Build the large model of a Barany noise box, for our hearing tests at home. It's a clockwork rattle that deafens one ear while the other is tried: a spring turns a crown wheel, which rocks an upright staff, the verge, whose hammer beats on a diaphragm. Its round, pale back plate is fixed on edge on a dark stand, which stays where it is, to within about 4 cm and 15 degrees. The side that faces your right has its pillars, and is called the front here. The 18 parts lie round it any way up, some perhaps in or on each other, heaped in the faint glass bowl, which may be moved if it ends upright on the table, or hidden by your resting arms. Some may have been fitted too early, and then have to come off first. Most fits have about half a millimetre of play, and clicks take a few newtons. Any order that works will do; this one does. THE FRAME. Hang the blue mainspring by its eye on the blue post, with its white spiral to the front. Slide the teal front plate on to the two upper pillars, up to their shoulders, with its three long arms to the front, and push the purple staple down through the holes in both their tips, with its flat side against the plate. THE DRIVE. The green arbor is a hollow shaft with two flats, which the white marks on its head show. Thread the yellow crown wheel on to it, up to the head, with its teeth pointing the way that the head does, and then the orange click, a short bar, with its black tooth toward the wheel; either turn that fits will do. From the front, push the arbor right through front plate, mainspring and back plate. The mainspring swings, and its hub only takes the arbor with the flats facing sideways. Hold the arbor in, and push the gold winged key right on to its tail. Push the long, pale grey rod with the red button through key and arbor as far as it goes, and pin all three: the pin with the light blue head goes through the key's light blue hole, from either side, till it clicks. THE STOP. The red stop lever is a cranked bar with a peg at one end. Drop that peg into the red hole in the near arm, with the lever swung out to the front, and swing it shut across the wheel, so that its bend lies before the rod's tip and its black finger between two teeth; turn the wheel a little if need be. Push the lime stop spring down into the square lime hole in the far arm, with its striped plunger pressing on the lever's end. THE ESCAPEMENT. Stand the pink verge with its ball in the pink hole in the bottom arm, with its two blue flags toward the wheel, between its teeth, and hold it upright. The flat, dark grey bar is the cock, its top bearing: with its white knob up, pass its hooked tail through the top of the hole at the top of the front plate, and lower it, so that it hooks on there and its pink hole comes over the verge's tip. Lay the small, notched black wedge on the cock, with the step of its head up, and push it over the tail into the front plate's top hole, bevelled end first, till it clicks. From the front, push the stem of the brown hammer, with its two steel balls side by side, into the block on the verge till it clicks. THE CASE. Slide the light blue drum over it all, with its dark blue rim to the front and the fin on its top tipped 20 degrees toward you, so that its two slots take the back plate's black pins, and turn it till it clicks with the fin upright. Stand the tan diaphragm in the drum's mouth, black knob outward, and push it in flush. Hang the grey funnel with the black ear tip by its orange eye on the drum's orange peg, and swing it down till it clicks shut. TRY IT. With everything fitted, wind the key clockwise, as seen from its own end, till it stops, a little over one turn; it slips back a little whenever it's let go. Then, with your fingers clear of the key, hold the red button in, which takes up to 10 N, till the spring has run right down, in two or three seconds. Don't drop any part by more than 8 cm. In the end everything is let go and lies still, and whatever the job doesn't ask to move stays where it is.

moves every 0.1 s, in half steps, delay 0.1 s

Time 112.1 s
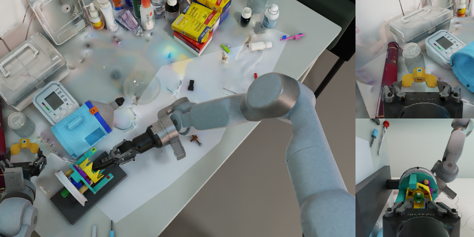C569 R442791322413499450500400503021e559717343 L388804339476556579596528509077e399721198

L530476437512526547490
L531476426511526548490
L534478421511526548490
L539480419512526547490
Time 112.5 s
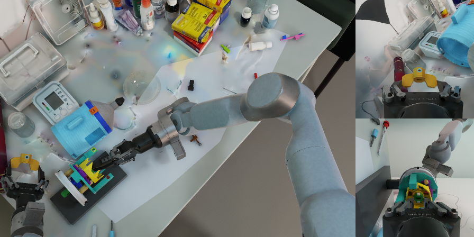C569 R442791322413499450500400503021e559717343 L393799325475539589580560496077e398717186

L536482415512526547490e508486432
L538486416512528547490e509488437
L535484419513526545490
L533486427515526546490
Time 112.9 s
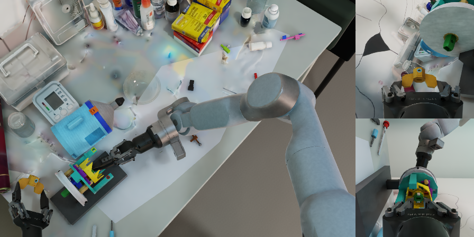C569 R442791322413499450500400503021e559717343 L400794309482522596552585490077e399713174

L537490431514528548490
L532496442512526547490
L525496450512526547490
L528498472513522540490
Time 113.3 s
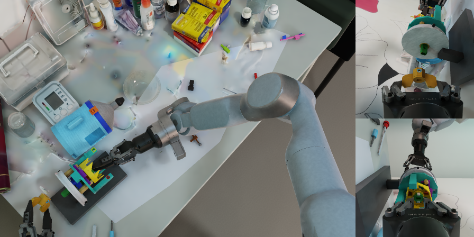C569 R442791322413499450500400503021e559717343 L410791298499507600518598493077e400712170

L525500486510516534490
L533502510504510518490
L530500524
L519498521e505516503
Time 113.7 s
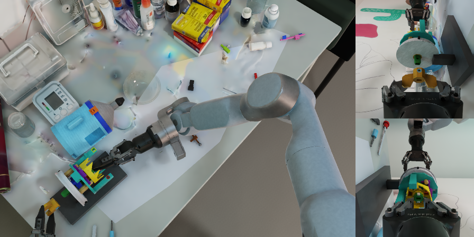C569 R442791322413499450500400503021e559717343 L415792298505504600503600496077e400714171

L507496508e505510496
hold
hold
hold
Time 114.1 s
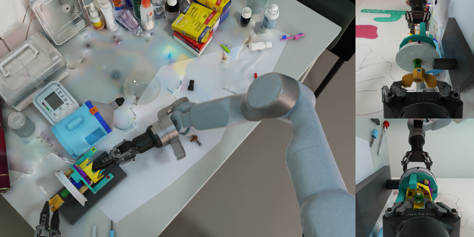C569 R442791322413499450500400503021e559717343 L416791299506504600503600496077e400715171

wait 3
L503498504
L505496507
L508496511
L508494511
L511494510
L509496509
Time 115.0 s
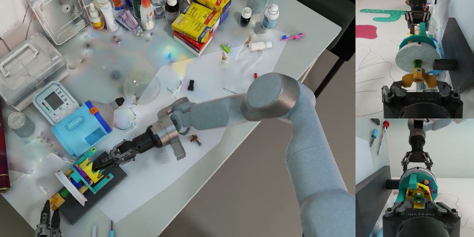C569 R442791322413499450500400503021e559716343 L417791300505504600502600496077e400715172

L511498510
L509498509
L507496508
L506498505
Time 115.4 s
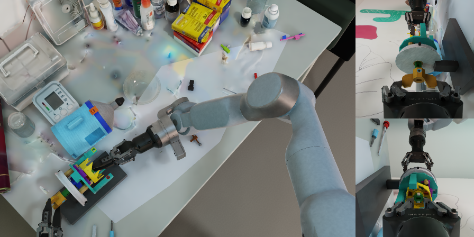C569 R442791322413499450500400503021e559716343 L418791301505504600502600496077e401716172

L504498505
L504498505
L504498505
hold
hold
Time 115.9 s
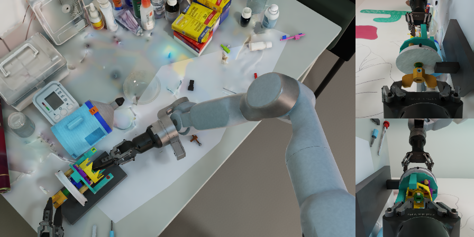C569 R442791322413499450500400503021e559716343 L418790302506504600503600496077e400716172

hold
hold
L504500505
L509500509
L509500509
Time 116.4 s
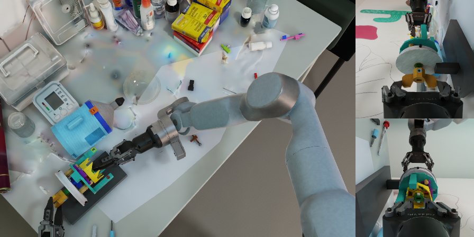C569 R442791322413499450500400503021e559716343 L419790303506504600503600496077e401716173

L510500507
L509500509
L511500510
L506500505
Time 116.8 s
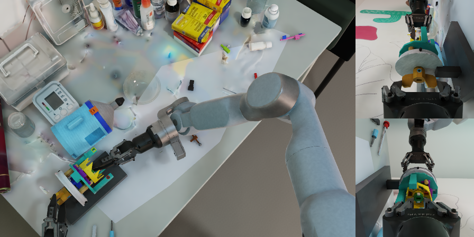C569 R442791322413499450500400503021e559716343 L421790304506504600503600496077e401717174

hold
hold
hold
L502500501500502500515
L502500501500502500515
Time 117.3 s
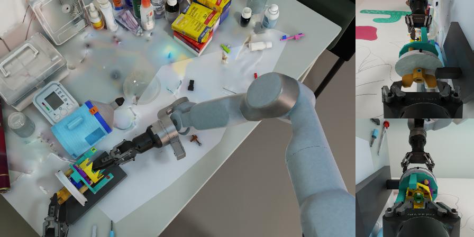C569 R442791322413499450500400503021e559716343 L421790304506504600503600496078e401717174

L500500500500500500514
L496500498500500500505
hold
hold
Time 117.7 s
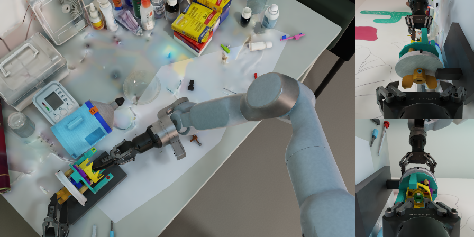C569 R442791322413499450500400503021e559716343 L422790305506503600503600496091e401717174

hold
hold
hold
hold
hold
